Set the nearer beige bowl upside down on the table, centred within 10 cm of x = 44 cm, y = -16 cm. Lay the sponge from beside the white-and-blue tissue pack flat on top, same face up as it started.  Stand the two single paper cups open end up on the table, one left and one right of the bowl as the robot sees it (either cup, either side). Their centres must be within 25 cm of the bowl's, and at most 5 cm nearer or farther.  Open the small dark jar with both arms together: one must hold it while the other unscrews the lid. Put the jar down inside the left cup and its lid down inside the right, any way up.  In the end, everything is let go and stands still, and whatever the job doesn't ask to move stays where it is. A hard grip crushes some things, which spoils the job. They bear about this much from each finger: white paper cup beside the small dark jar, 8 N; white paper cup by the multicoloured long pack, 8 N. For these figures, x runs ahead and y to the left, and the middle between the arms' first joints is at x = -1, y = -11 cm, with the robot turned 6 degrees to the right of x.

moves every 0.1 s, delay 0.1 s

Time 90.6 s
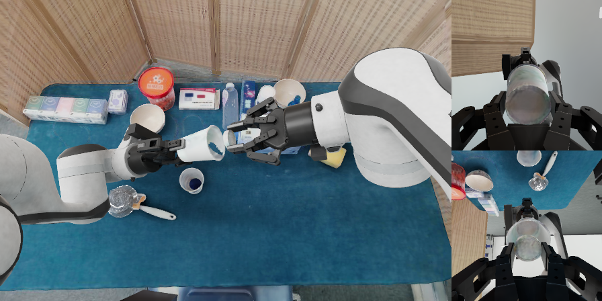C568 R502621305413549501498500400036e561546193 L481634306586449499449414500055e420565250

R500503501
R500502502
R501502503 L501499498
R501502503 L501499498
R501501503 L501499498
R501501502
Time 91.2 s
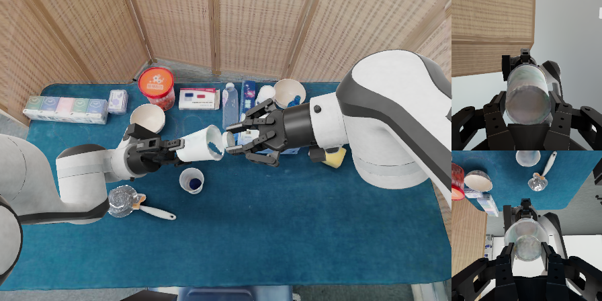C568 R501622305413549501498500400036e561546193 L480634306586449500449414500055e420565250

hold
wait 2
R492506500
R484511500
R480513500
R479514500
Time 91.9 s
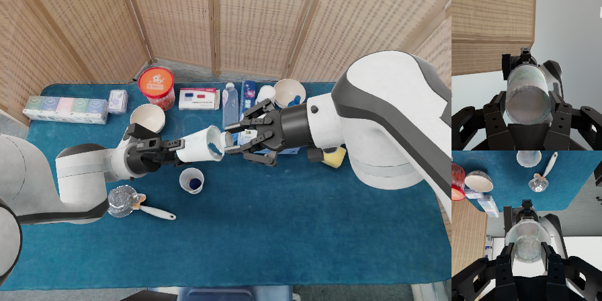C568 R500623305414550501499500400036e561546193 L480633305586449499449414500055e420565249

R484511502
R489508504
R493505505
R495503505
R495502505500501503514
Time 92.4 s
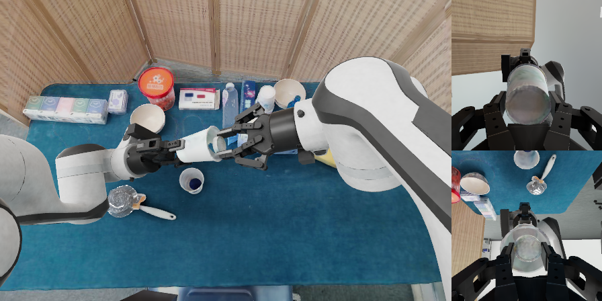C568 R497625304415552500500500400036e560546194 L480633305586449499449414500055e420564249

R495502505500501503505
R495503504500501502505
R497503503
R498501502
hold
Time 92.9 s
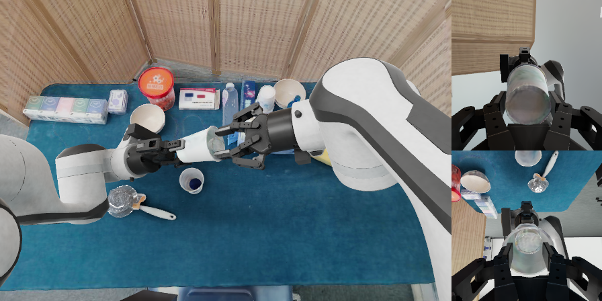C568 R495626305414550501499500400041e559546195 L481633305586450499450414500055e420564249

R501498501
R501498501
R501498501
R500498501
R500498500
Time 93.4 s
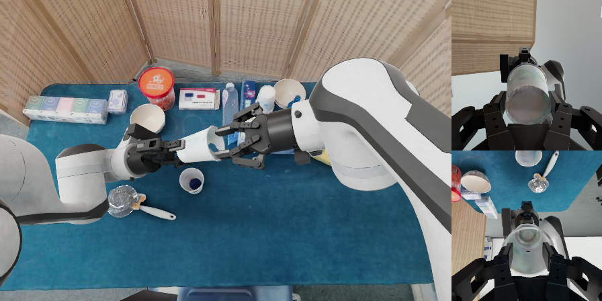C568 R495626305413550501499500400041e559546195 L481633305586450499450414500055e420564249

R500498500
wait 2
R509494499
R519488499
R516493498500500508540
R511500496499499516540
R504508494500499522540
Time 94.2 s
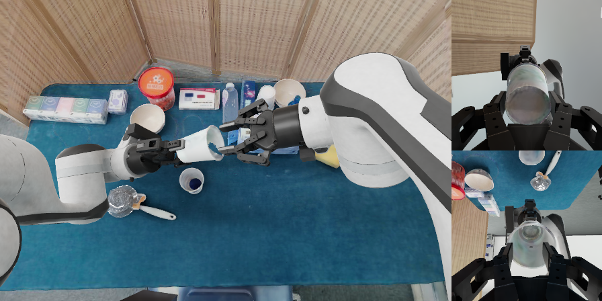C568 R498624306412547502498501400046e559546196 L480633305586450499450414500055e420564249

R499518495499499524533
R497524496499499525522
R495525498499499525510
R496523499499499526500
R496521500499499526500
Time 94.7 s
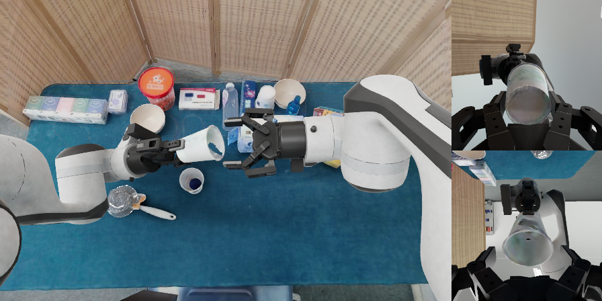C568 R497627305401516502498501400085e556549206 L480633305586450499450414500055e420564249

R497520500500499526500
R497520499500499526500
R493518500500499526500
R489516500499498526500
R483509501499498519500
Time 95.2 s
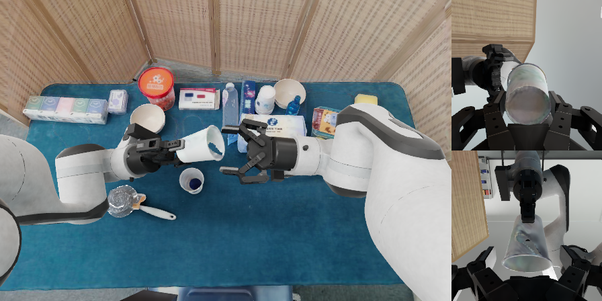C568 R495633305402483503497501400085e549556223 L480633305586450499450414500055e420564249

R480502502499498512500
R480495502500498507500
R487489501500498505500
R490488500500498503500
R491490499
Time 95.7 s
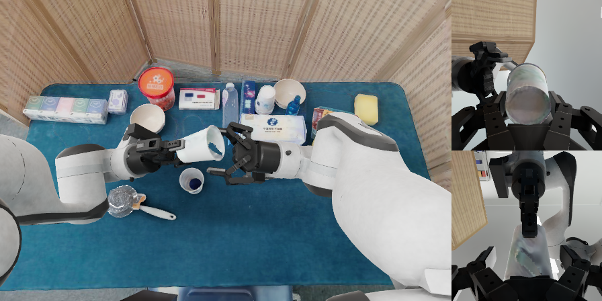C568 R488636306404471502498501400085e546562231 L480633305586450499450414500055e420564249

R491491498
R489492497
R488492497
R487492497
R489492498
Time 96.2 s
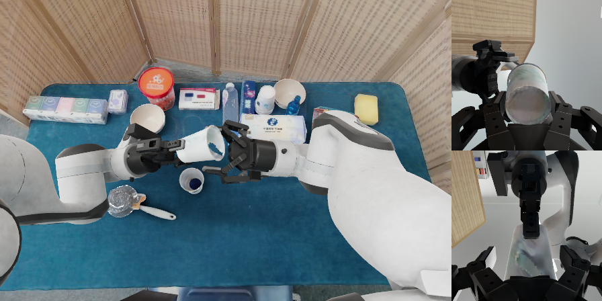C568 R485635306405470501499502400085e545562231 L480633305586450499450414500055e420564249

R492492498
R495493498
R497493498
R497493497
R498493497497500501476
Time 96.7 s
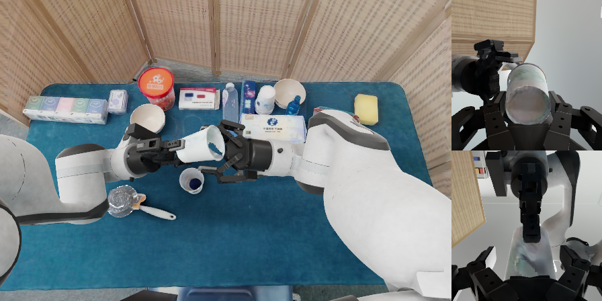C568 R483634306405470500499502400085e544562231 L480633305586450499450414500055e420564249

R500494498498500501476
R502496498498501501476
R503499498499501501490
R503501499
R502501499
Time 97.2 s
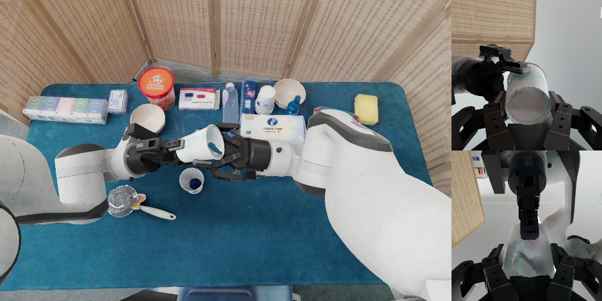C568 R483632305405469501499500400061e545561229 L480633305586450499450414500055e420564249

hold
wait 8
L496502500
L493504500
L489506500
L486508501
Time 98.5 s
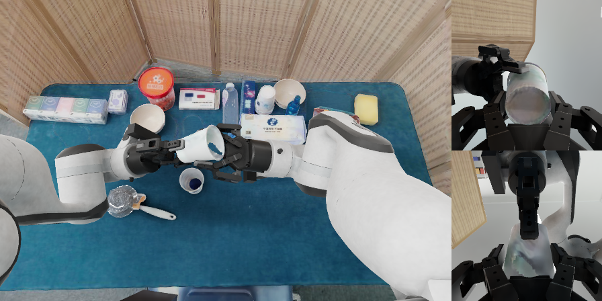C568 R483633305405469501499500400061e545561229 L480633305587450499450413500055e420564249

L485509502
L485510502
L476516503
L466523504501501500500
L460526505
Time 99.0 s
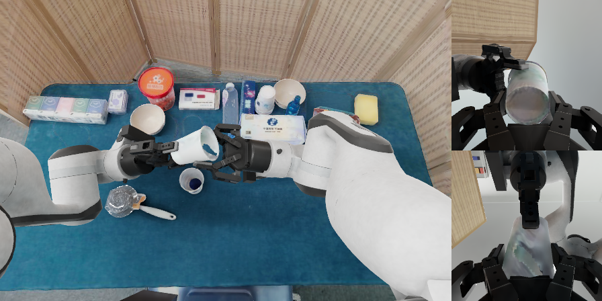C568 R483633305405469501499500400061e545561229 L476635304588452499452412501055e418565249

L461526510507502503485
L467525513513505508485
L476521515517507512486
L483518517519508515500
L487518518520508516500
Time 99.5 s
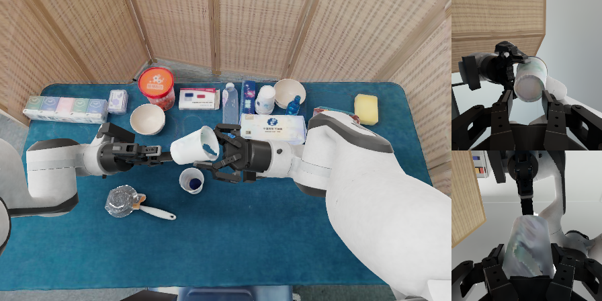C568 R483633305405469501499500400061e545561229 L463642306592462491462408492040e414568251

L489518517520508517500
L490518516520508518500
L491518515520508518500
L491516515520508519500
L491514514520508519500
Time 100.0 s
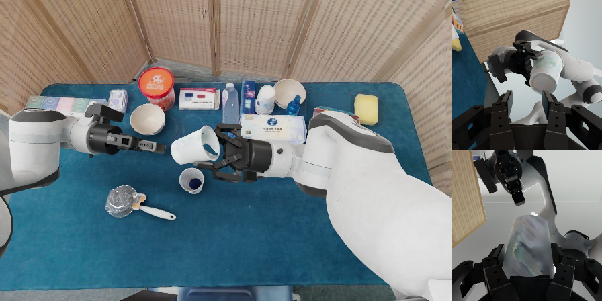C568 R483632305405469501499500400061e545561229 L458648312596490475483406470040e415567251

L490513514520508519500
L490512513521508519500
L490512513520508519500
L490512513520508519500
L490512513520508519500
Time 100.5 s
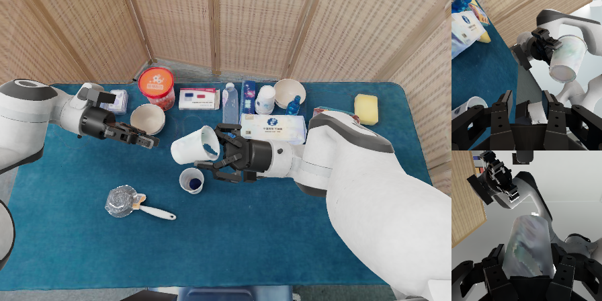C568 R483632305405469501499500400061e545561229 L453652317592521468502415448040e418564249

L490513513520508519500
L490512512520508519500
L489512512520508519500
R511511499499500494500 L490510510518507517500
R522521499499501488500 L492509508516507515500
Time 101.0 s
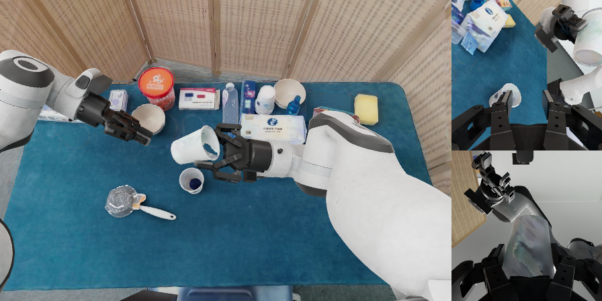C568 R483632305405469501498500400061e546561229 L448656321582548469514430430040e422561245

R531530498498501483500 L493509506514506513500
R537535494498500480500 L494510504513506512500
R538535491498500479500 L494511503512505512500
R538532490498500480500 L494511502512505512500
R537531488499500480500 L494510502513505512500
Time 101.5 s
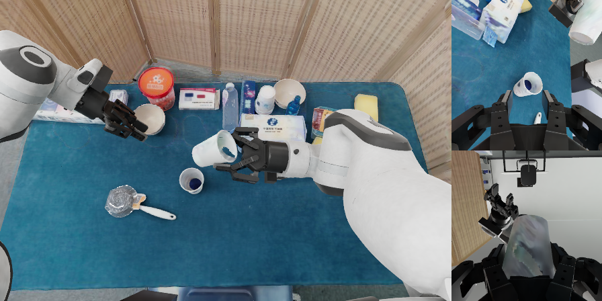C568 R494644307401487504496499400061e547560229 L445658326570567474520447417040e425558241

R537530487499500479500 L494509502513506512500
R537530487499500479500 L495508502513506512500
R538530487499500480500 L495508502512506512500
R538530486498500480500 L494508502512505512500
R538530486498500480500 L494509502512505512500
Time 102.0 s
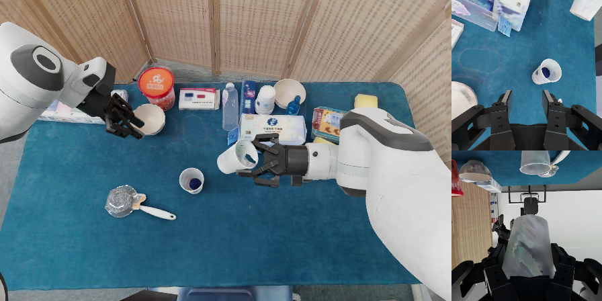C568 R508656307401511506494499400061e550559227 L441661329556581483522465409040e427555236

R539530486498500480500 L494509501513505512500
R539530487498500480500 L494509501513506512500
R538529487498500480500 L495508500512506512500
R539529487498500480500 L495508501512506512500
R539529487498500480500 L495508501512505513500
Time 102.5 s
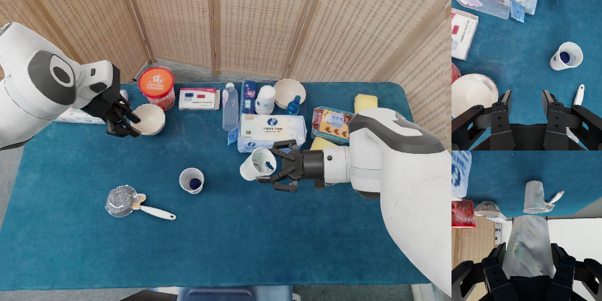C568 R522669306407535508492500400061e552558226 L437664333542591494520484403040e430552231

R539529487498500480500 L495508501512505512500
R538530487497500480500 L496509501512505512500
R537531487497500480500 L496509501512506512500
R537532487497500480500 L496510501512506512500
R530538488497499484500 L496517502513506513500
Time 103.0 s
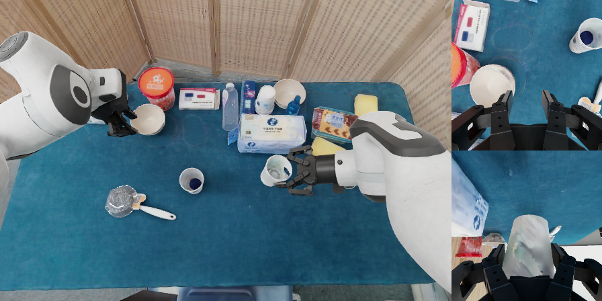C568 R536681305417556509489501401061e552558226 L434666336526596508516504401040e431550228

R523543488497499487500 L496524503514506514500
R516541489497498490500 L498524501511505512500
R511545490498497492500 L500533500510505511500
R506545493499497495500 L501539502509505510500
R503542497500498496500 L501543505508504509500
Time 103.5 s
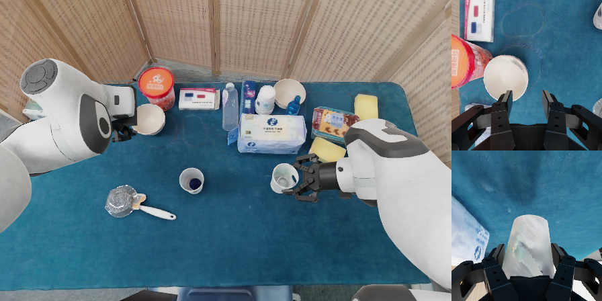C568 R543692302425565508489500401061e551561230 L431673339511597524508523403040e433550227

R502532502 L501537504505503506500
R503524504 L501535505503503505500
R504516505 L501531506502503504500
R504511505 L501528506502502504500
R504509505 L502526504502502504500
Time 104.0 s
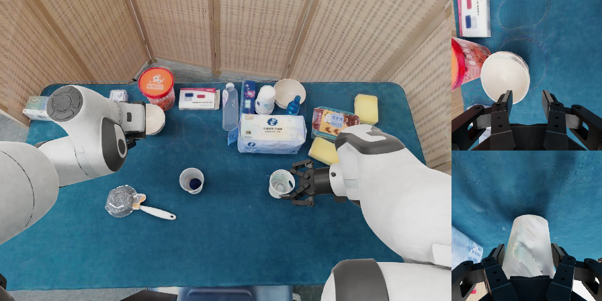C568 R543701301426567506490499400061e549565235 L431682340505595531503531405040e434553233

R503509504 L502525503501501503500
R503510504 L502523502501501503500
R502511503 L501521502
R503511503 L501521502501501502500
R503511503 L501521502501501502500
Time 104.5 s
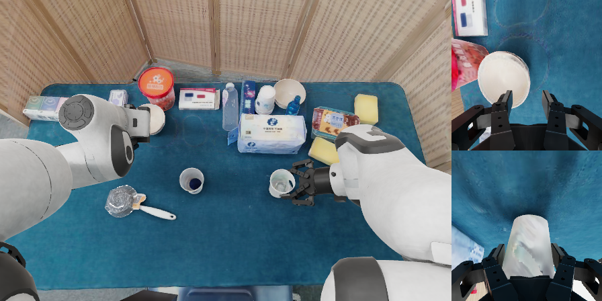C568 R543701301426566507490499401061e549565235 L431687341502594534500534406040e435555237

R503511503 L501519502
R503510503 L501516501
R502509503 L501513501
R502509503 L501511501
R503509503 L501511501
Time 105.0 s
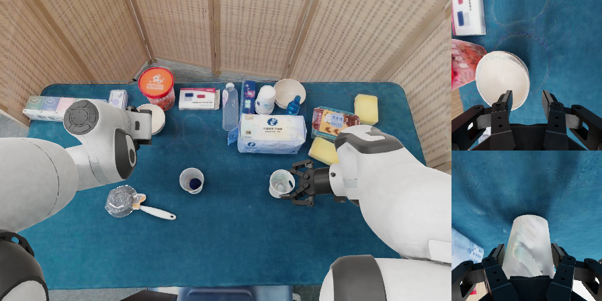C568 R543702301426567507490499400061e549566236 L431690341502594535499535406040e435556239

R503508503 L501511501
R502506502 L501510501
R501503501 L501508501
L501504502
L501501503
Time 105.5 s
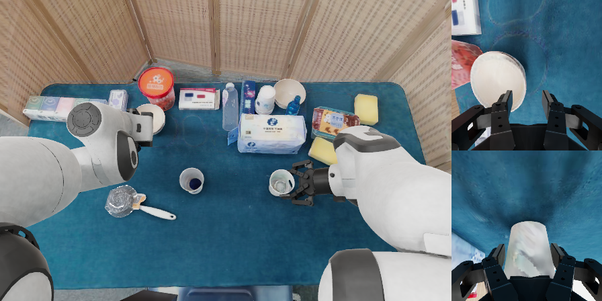C568 R544704302426567507490500400061e549567237 L431693341501594534499534406040e435557241

R499498500 L501498503
R500498500 L501498502
R500498500 L500498501
R500498500
R500498499
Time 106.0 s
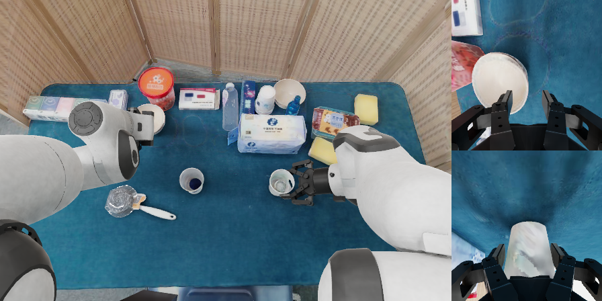C568 R544704302426567507490500400061e549567238 L431692342501594534499534406040e435558242

R500498499
R500498499
R500498499
R500498499
R499498499
R499498499
R500498499
R500498499
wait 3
L501508503
L501517506
L501526509
L501532513
L501531516
L500528516
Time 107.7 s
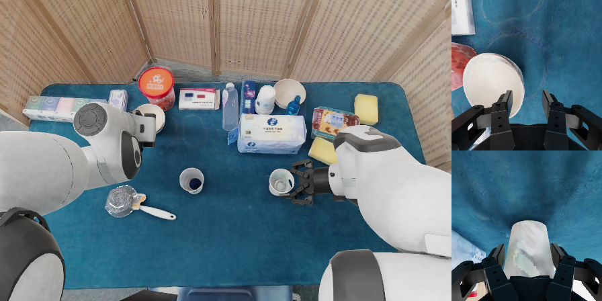C568 R544704302426567508490501401061e549567237 L432698342501595532498532405040e435560245

L499519514
L499511511
L499504509
L499501507
R500500500499500500524 L499500506503499500460
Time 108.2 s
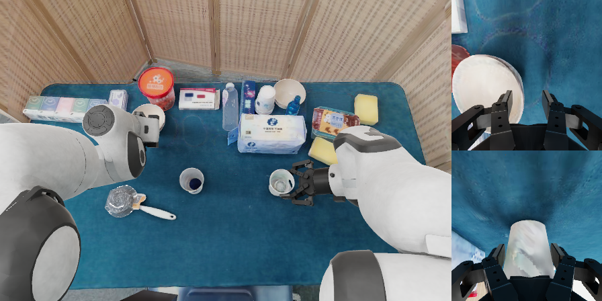C568 R544704302426567508490500401061e549567237 L432704344501595532498532405040e435564251

R500500500499500500524 L499501504502499500460
R500500500499500500524 L499503502501500500461
R500500500499500500513 L500503501500500500475
L500502501500500500490
L500501501500500500494
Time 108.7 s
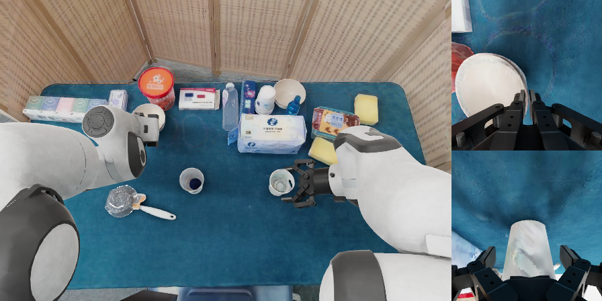C568 R544704302426567508490500401085e549567237 L432703345501594534499534406006e435565251

L500501500500500500494
L500501500500500500494
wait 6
R511490499
R522480498
R523478498
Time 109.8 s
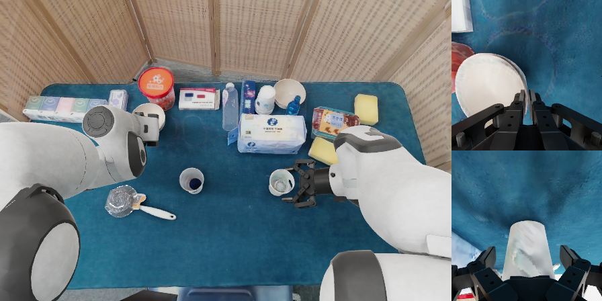C568 R545704302427568507490499401085e550566237 L432704346501594534499534406006e435565251

R526468498504499502500 L500484499499500498494
R526462497507498503500 L500467499499501497494
R517464495511497504477 L501452499498501494494
R508467494515496504477 L501438498498502492494
R499472492518495504477 L501429497498502491494
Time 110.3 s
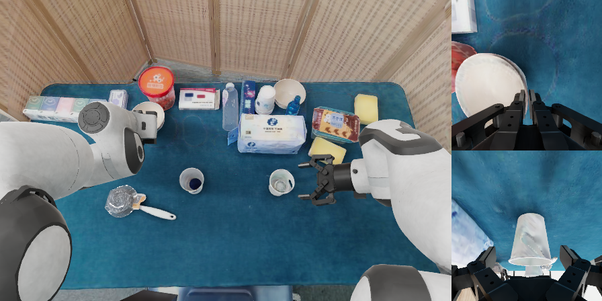C568 R554693303426567510491505401078e554562231 L432700347504594533500533406006e433563249

R495482491514496504491 L501441494499502493494
R494483492514496504500 L503443490499502492494
R495483494516496504500 L507446487498502491494
R495480496518496504500 L510444485497503489494
R496483498515498504500 L507453486498502492494
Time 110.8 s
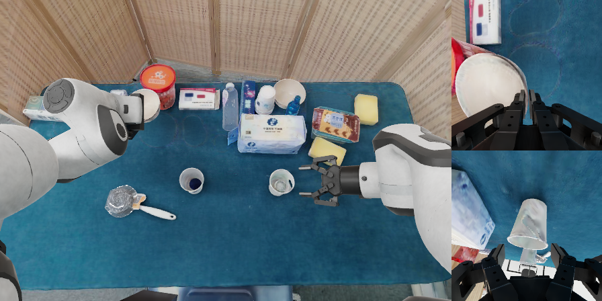C568 R554686300423563515498521402062e557557225 L432683347515594532502532405006e429556238

R494477499519498505500 L514452481497503487494
R493472499523498506500 L522452474496504483494
R492467499527497507500 L531457466495505478494
R492464498528497508500 L534461462495505477494
R494471499522498506500 L525471468497504484494
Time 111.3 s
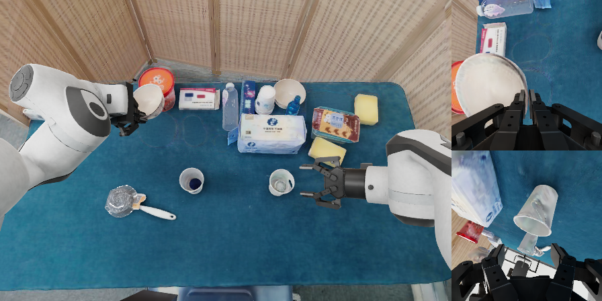C568 R552678299420555522504542409062e560554219 L440670343536589527505527404006e429551229

R495471499522498506500 L525475466497504484494
R494470500524498506500 L529477462496504482494
R495477501520499505500 L524480466496504486494
R495475501522499506500 L525478463496504485494
R495472501524499506500 L528476461496504482494
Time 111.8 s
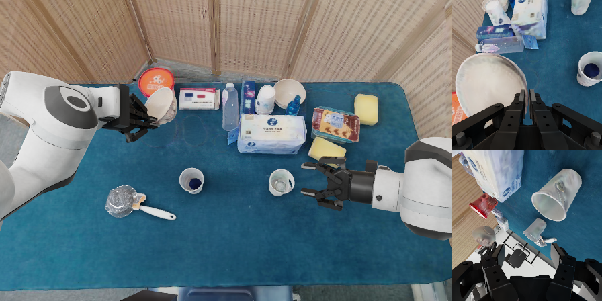C568 R550668298415545527508562422062e563551212 L450664336557579522506522403006e430549225

R496476502520500505500 L522478465497503485494
R497474501522499505500 L523477462497504484494
R496470501524499506500 L526476460496504482494
R497475502520500505500 L521478464497503485494
R497474502521500505500 L523477462496503484494
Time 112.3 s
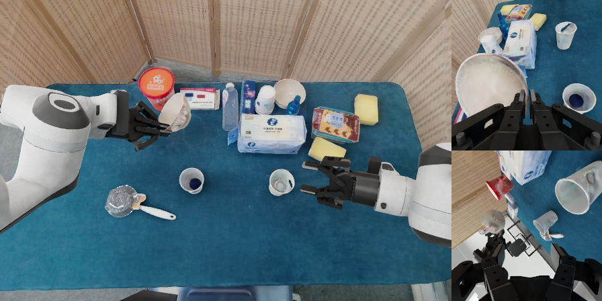C568 R548660297411533530509579439062e564550209 L461660328574565516507517402006e430549223

R496471502524499506500 L527475460496504482494
R496476503520500505500 L521477464497503485494
R488476506522500505500 L523477462497504484494
R479475509524500506500 L526476460496504481494
R480480509520500505500 L521478464497503485494
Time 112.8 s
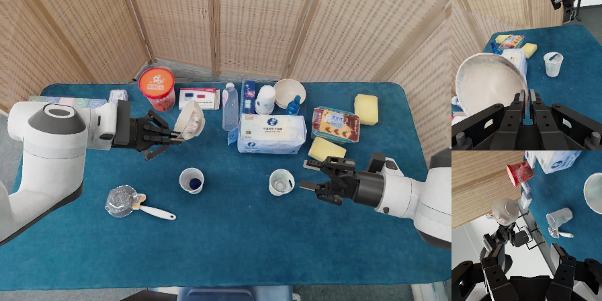C568 R545652297407522531507591458062e565549207 L471655320587548510506511401006e430549222

R471484511518500504500 L520479465496503485494
R464486515518500504500 L521479465496503484494
R462487515517501504500 L521478465496503484494
R458489516516500504500 L523479464496504483494
R459492516515501503500 L523480464496504483494
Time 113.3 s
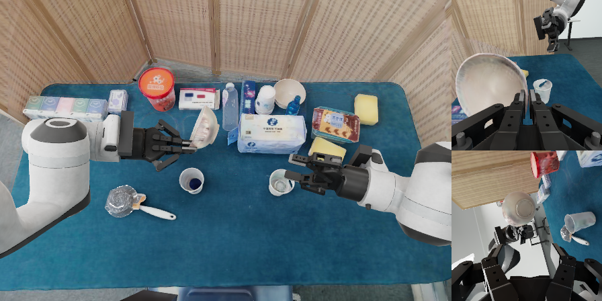C568 R534646299405511530504597477062e564549207 L480650312595529506504507400006e430549222

R463493517514501503500 L523482466496504484494
R474497514511502502500 L517486473497503488494
R480500514509502502500 L515489476497503490494
R484501515509503502500 L515490478497504490494
R484502516508503502500 L515490478497504490494
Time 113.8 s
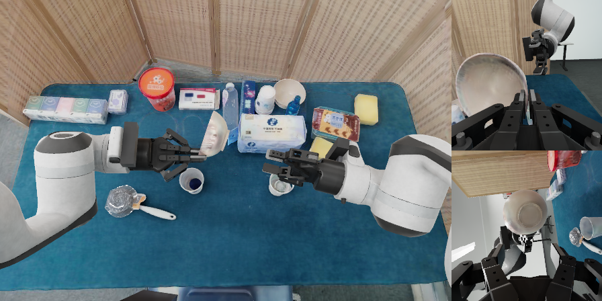C568 R521643301404505527502599489062e561549208 L486646306599514504503504400006e429549222

R484503516508503502500 L515491479497504491494
R486504515507503502500 L513492480497503493494
R488505515506503501500 L512492481497503494494
R490506516506503501500 L510492481498503494494
R491506516506503501500 L510492481498503494494
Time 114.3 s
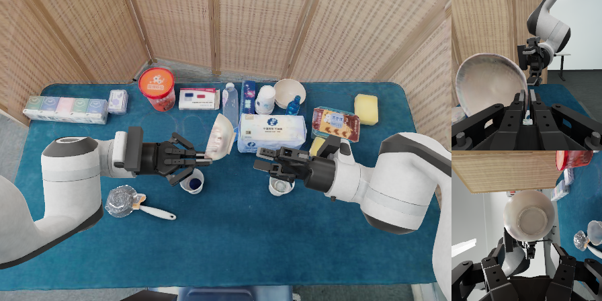C568 R516641302404503527501600494062e560549209 L489644303600506502502502400006e429549224

R490506517506503501500 L510492481498503494494
R492507516505503501500 L509493483498503495494
R494507516504503501500 L507494484498503496494
R497507515504503501500 L506495485498503497494
R498507515503503501500 L505495486498503497494
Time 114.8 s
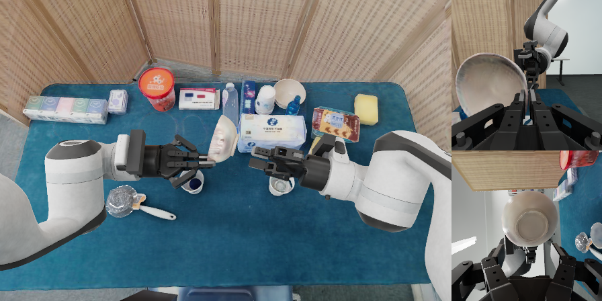C568 R514641303403502526501600497062e559550209 L491643301600502502502502400006e429549224

R499507514503503501500 L504495486498503497494
R499507514503503501500 L504495486498503497494
R499507512503503501500 L503496488498502498494
R499506508 L501497492
R500503504 L499498495
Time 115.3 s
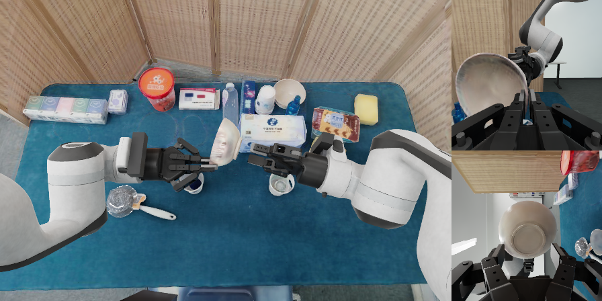C568 R513642306404500528500600499062e558550212 L493643299600499499499500400006e429549225

L498497498
R502497500 L498497499
R502495499 L499498499
R502496499 L500498499
R501496498 L500498499
